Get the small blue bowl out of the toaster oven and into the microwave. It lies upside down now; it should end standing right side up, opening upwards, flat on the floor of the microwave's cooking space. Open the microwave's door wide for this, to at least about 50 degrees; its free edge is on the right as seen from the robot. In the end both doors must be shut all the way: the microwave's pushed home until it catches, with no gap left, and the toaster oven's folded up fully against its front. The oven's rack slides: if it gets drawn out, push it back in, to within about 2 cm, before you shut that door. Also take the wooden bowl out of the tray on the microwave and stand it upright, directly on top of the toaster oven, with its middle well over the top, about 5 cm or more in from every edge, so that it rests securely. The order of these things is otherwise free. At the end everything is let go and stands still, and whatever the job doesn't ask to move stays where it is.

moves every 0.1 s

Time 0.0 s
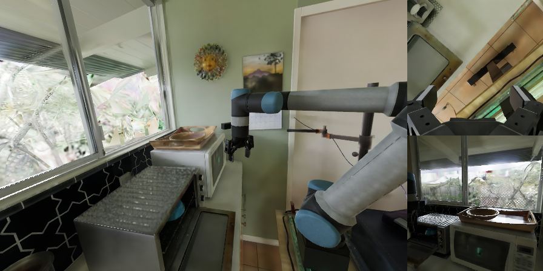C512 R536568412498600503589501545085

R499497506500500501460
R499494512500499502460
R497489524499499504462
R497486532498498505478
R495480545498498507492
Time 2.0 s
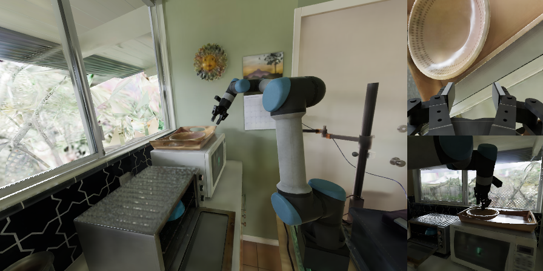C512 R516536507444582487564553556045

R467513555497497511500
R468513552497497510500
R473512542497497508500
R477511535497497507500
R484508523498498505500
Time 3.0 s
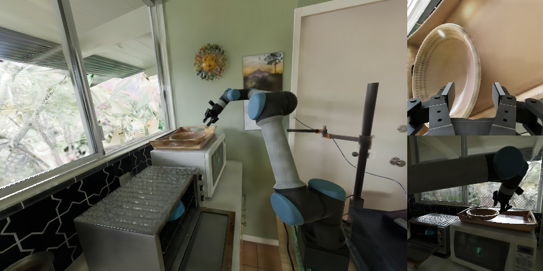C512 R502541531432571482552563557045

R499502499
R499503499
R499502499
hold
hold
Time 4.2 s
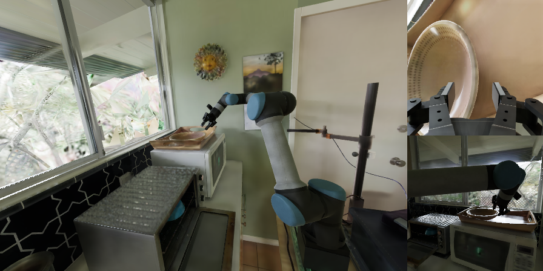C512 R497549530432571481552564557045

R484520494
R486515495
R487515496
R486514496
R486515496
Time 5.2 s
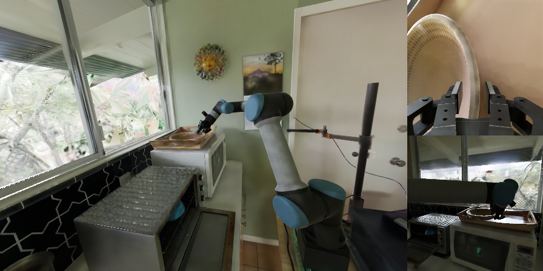C512 R487559527432571481552564556021

R500501500500500500472
R500501500500500500486
R500500500500500500486
R500500500500500500486
hold
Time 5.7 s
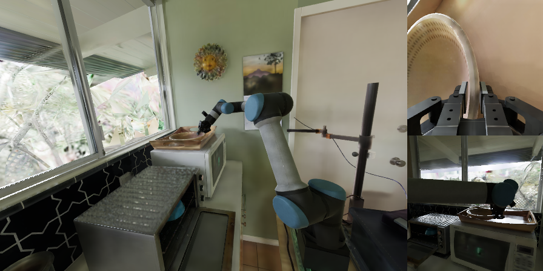C512 R487559527432571481552564557014

hold
hold
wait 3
R500495500
R500489500
R500480500
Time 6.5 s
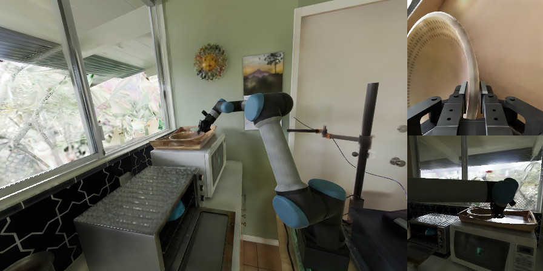C512 R487557526432571481552564556014

R500474501
R500476501
R500481501
R500490500
R500494500
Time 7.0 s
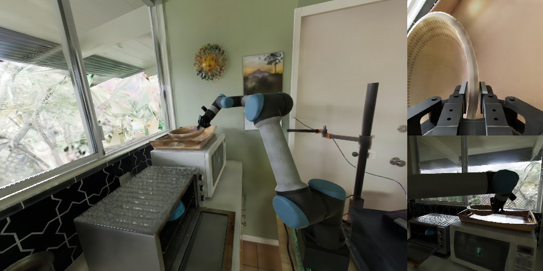C512 R487550527433571481552564556014

hold
R500498500
R500498500
R500498500
R500498500
R500498501
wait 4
R500492500
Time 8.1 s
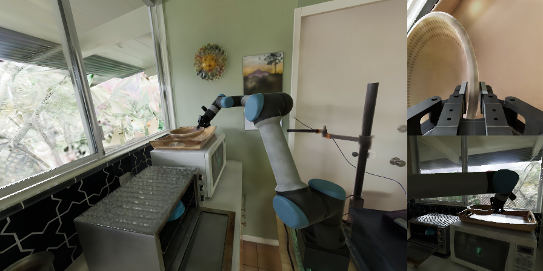C512 R487549527432571481552564556014

R500485500
R500470499
R499463497
R494463477
R489471458
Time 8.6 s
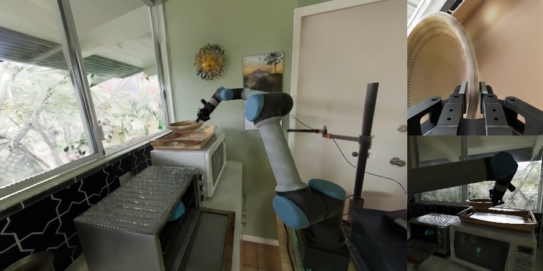C512 R486536522432571481552564556014

R484485436
R482492429
R481499422
R482498423
R482499422
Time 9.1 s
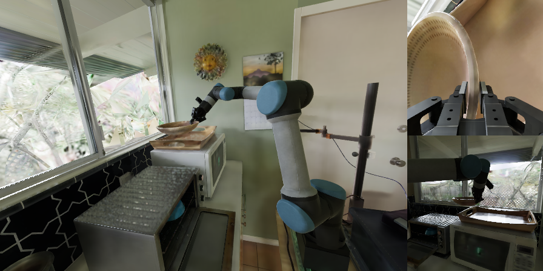C512 R478533491432571481552565556014

R482499423
R481499422
R482499423
R482499423
R482499423
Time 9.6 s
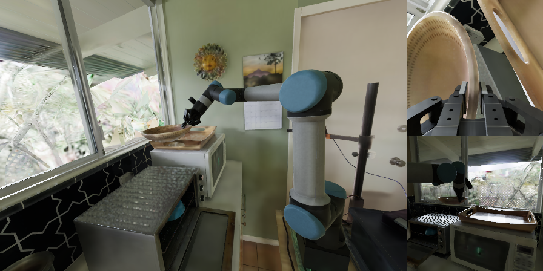C512 R469533457432571481552564556014

R482503425
R482508426
R485518436
R487526444
R490537459
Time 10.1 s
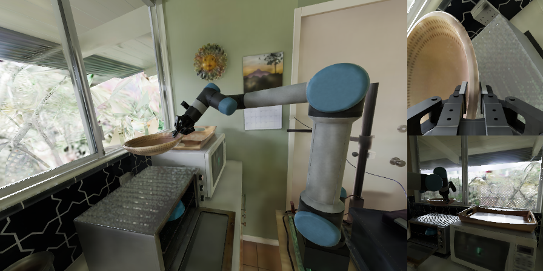C512 R462540428432571481552564556014

R491543466
R493549477
R494552481
R495550487
R495547488
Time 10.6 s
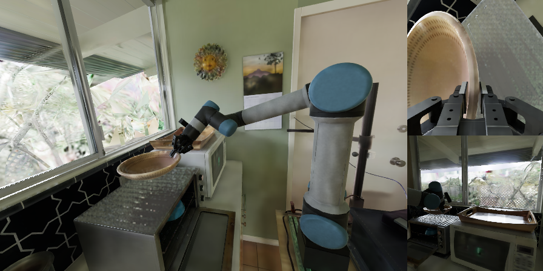C512 R458561419432571481552564556014

R496535492
R498527493
R499518497
R499516497
R499513499
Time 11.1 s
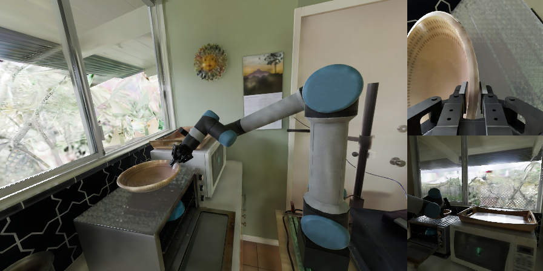C512 R458570417432571481552564556014

R500512499
R500509500500500500531
R500506500500500500531
R500503500500500500531
R500503500500500499521
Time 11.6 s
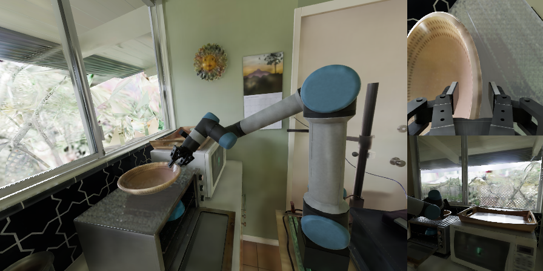C512 R457572417432571481551565557040

R501503500500500499509
R501503500
hold
hold
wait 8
R505495502
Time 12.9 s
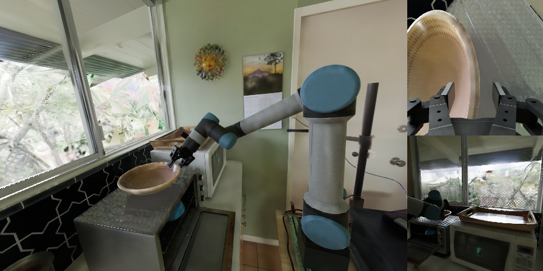C512 R458573417432571481552564557045

R510490504
R522481509
R531476512
R549477517501500499500
R560482520502499498500
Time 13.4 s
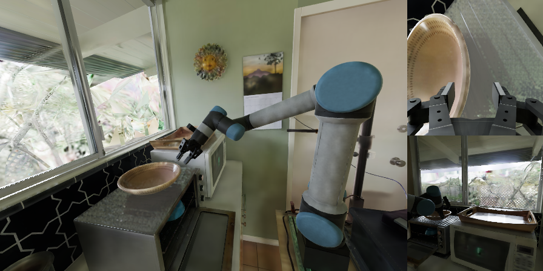C512 R471566421434572481553563557045

R570494524503499497500
R570503525503499497500
R568515529504499498500
R565519533505498499500
R559523542507497500500
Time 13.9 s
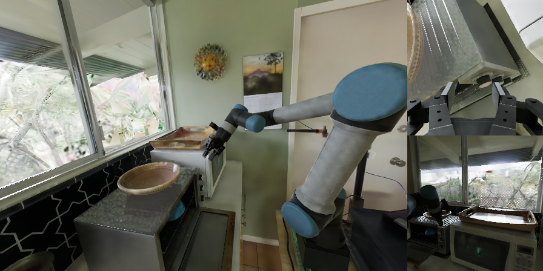C512 R502570434437576484553558562045

R553523548508497501500
R544521557509497501500
R539519562510497502500
R532515568511497501500
R529514570511497501500
